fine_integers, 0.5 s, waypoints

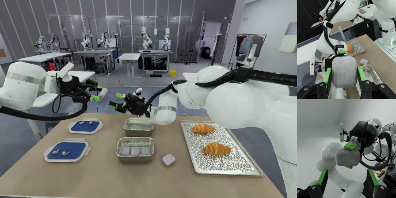R 470 126 301, -29 80 53, 35 60 -72, 76. L 461 178 331, -8 -98 -20, -93 14 -33, 48. Camera -83 -43 575, 90 0 -44, 1 -100 1
46983,12610,30121,-9093,-4472,-1951,7601,46059,17786,33137,10699,-16590,12852,4829

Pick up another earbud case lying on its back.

44702,17359,32878,-8986,-4513,-1859,7560,46058,17756,33207,10692,-16566,12836,879
